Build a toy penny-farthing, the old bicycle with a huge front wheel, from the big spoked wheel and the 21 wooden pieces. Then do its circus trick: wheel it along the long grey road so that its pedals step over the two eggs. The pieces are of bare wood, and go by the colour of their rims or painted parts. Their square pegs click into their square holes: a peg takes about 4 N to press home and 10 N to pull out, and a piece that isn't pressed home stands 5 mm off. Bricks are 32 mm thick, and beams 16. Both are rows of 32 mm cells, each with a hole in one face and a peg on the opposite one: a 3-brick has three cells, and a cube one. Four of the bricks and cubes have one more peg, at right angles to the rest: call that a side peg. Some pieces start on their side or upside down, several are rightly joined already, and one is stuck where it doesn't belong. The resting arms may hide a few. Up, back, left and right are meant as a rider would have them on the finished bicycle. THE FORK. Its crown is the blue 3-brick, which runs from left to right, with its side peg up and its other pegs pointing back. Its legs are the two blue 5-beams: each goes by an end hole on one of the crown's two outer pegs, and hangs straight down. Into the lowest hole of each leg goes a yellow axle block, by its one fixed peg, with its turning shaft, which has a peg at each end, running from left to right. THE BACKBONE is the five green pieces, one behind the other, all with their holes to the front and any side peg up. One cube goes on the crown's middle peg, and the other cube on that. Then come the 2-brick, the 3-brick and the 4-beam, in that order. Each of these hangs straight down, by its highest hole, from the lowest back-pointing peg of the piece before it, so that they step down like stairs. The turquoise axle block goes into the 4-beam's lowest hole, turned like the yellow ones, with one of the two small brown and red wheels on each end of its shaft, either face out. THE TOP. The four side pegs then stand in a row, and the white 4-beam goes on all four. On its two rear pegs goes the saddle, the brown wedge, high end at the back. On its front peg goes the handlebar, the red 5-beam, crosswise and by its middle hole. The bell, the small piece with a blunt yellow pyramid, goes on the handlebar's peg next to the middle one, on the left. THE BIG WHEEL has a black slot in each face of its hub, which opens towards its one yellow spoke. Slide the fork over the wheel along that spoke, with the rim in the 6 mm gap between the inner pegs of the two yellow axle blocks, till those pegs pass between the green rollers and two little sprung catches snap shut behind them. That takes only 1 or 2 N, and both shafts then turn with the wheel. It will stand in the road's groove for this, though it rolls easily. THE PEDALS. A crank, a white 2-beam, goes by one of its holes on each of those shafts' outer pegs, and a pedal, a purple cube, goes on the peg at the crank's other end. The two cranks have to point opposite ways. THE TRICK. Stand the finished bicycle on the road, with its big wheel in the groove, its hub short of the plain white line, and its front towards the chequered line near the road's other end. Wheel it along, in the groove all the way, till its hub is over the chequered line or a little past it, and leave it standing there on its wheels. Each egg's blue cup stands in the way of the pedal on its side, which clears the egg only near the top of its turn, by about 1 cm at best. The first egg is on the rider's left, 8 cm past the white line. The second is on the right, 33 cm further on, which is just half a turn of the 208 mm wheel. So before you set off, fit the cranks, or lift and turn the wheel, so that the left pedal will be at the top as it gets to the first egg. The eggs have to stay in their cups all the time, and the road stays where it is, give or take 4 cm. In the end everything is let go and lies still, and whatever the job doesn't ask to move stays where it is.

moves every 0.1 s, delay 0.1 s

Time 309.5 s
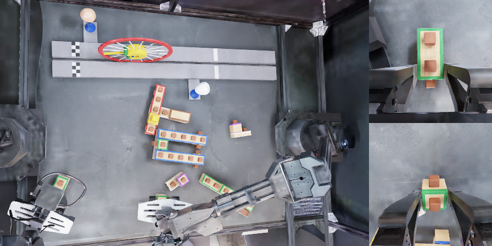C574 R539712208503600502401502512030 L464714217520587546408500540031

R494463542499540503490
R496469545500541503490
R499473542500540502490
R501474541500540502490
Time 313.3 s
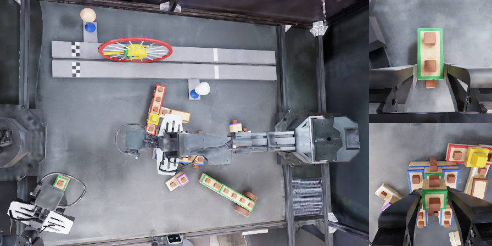C574 R537695250498600500514500599030 L464714217520587546408500540031

R503511500
R503511500
R504511500
R504511500
R504511500
R504510500
R504509500
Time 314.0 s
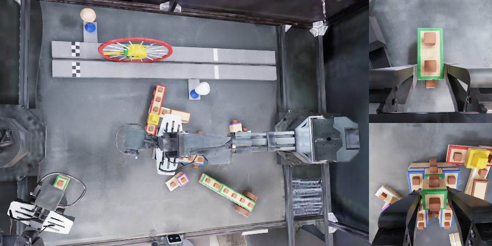C574 R537695250498600500514500599030 L464714217520587546408500540031

R502506500
R501504500
R501502500
hold
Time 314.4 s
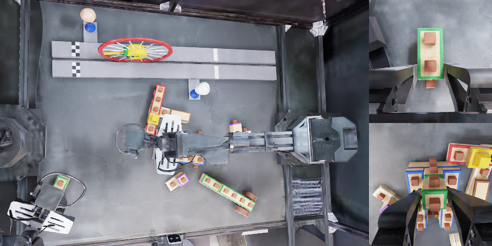C574 R538697250500600500514500599030 L464714217520587546408500540031

hold
R501493501
R502485501501500500490
R501486501
R498486501
R495490500
R495493500
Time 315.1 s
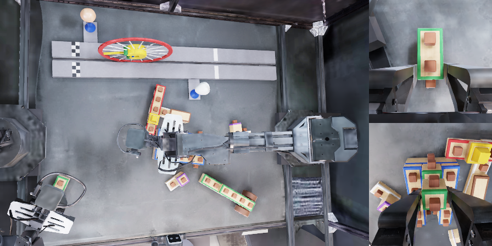C574 R540697250503600501514499599030 L464714217520587546408500540031

R495495500
R496498500
R497500500
R498502500
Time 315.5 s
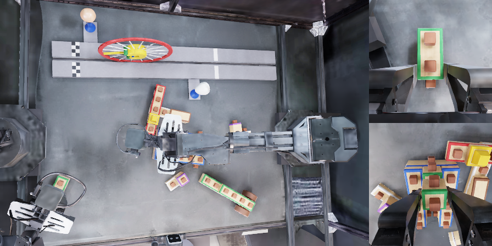C574 R538697250501600501514499599030 L464714217520587546408500540031

hold
hold
R499498500
R499497500
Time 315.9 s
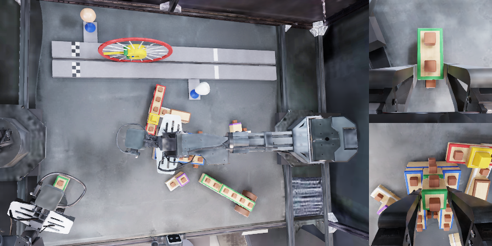C574 R538698250500600501514499599030 L464714217520587546408500540031

R499497500
R499497500
R499498500
hold
hold
R499498499
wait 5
R500505500
R501510500500500499490
R503515500
R505520500500500496490
R505517500500500496490
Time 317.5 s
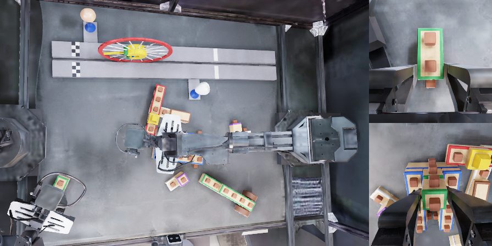C574 R538698251499600501514499599030 L464714217520587546408500540031

R505515500500500497490
R505512500
R505512500
R502502500500500499490
R500491500500500500490
R501493500
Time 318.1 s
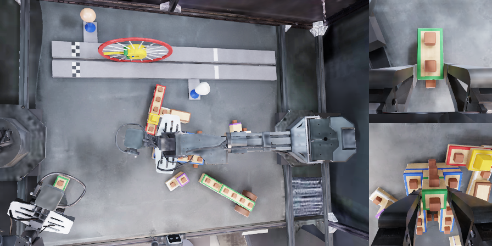C574 R538700251500600501514499599030 L464714217520587546408500540031

R500495500
R499496499
R499497499
R499498499
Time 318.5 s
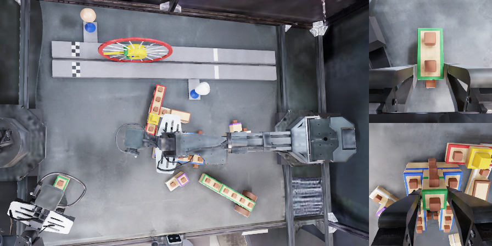C574 R538699251501600501514499599030 L464714217520587546408500540031

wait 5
R500501501 L500489500
R500505501 L500477499
R500504500500500500514 L521472498500495500490
R502504500500500500513 L541474496501491501490
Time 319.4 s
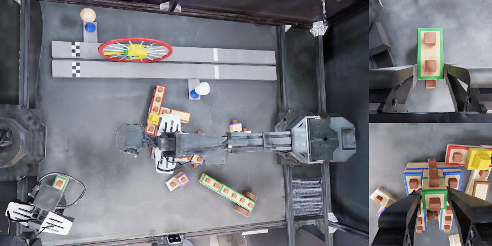C574 R538699251500600501514499599031 L465710217520586546408500539031

R503504499500500499511 L559485499501488501490
R503503500 L567495501501488501490
R504491500 L570501504501491501490
R504478500 L570502505500493501490
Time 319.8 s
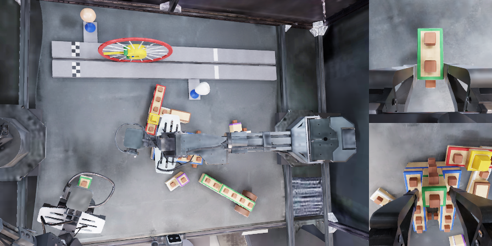C574 R538699251500600501514499599042 L484705217512587549404498527031

R520464499500500501508 L571502506500496500490
R535454499500500503508 L571503506
R552458498499500505505 L570503505500500498490
R562468498499500505500 L568503505500501497490
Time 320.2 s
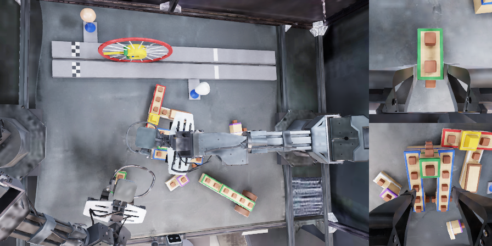C574 R546686251498600501514499599049 L508706220509587549403497522031

R567473498499500508500 L558508504500502497490
R569476498500500509500 L548513503500502497490
R568478498500500513500 L529517500
R568480498499500515500 L516519499
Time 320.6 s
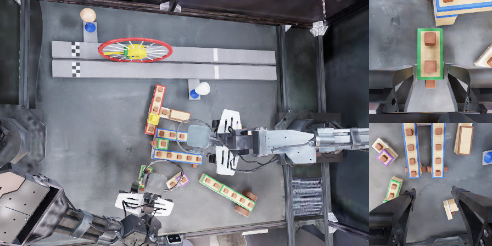C574 R568673251486599500514502599050 L526711223511586550403499523031

R566481498499499518500 L507512498
R564483498500499520500 L506504498
R555489498500500520500 L505499499
R547494498500499519500 L505499499
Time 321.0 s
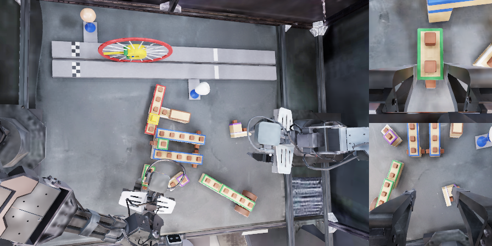C574 R589664252464593499513507599050 L528715223511586550403499524031

R534499497500499514500 L505499499
R525503497500499511500 L504499499
R512507498500499504500 L503499499
R503510498 L502499500
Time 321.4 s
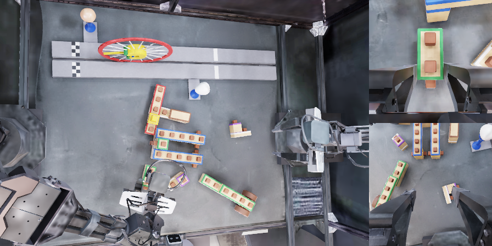C574 R604657252441580498511511599050 L528715223512586549403499525031

R499512498500499496500 L502500500
R498513499500499495500
R498513499500499495500
R498513499500499495500
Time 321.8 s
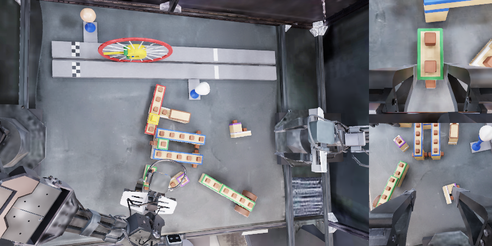C574 R605657252440580497511511599050 L529715223512586549403500524031

R498510500501500497500
R498506500
R499503499
hold
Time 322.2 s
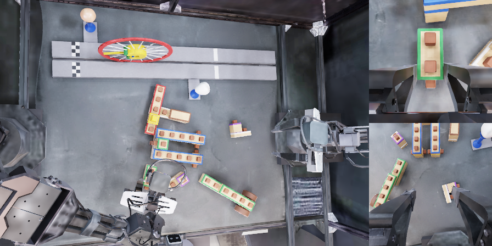C574 R604660252442581498511510599050 L529715223512586549403500524031

hold
hold
hold
R492504497502495495500 L499500500500500500514
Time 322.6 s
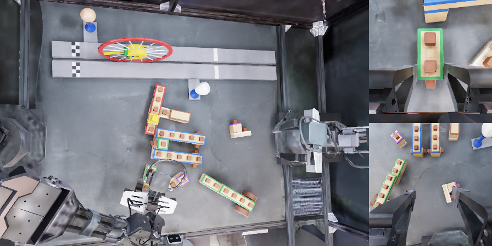C574 R604660251442582498511510599050 L529715223512586549403500524031

R484508494504490489500 L500499500500501500512
R470512490507483484500 L500499500500501500510
R461513486508479482500
R453517483509475480500 L498489494
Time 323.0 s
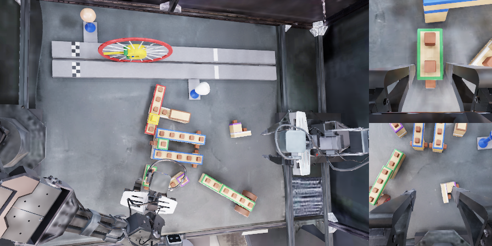C574 R598665249456590497498502600050 L529715223513586549403500524041

R449520481509472480500 L496479488
R446522480508471482500 L487462494496505503508
R444522480507470484500 L480448501491510506508
R443522479505470487500 L471444516487514507505
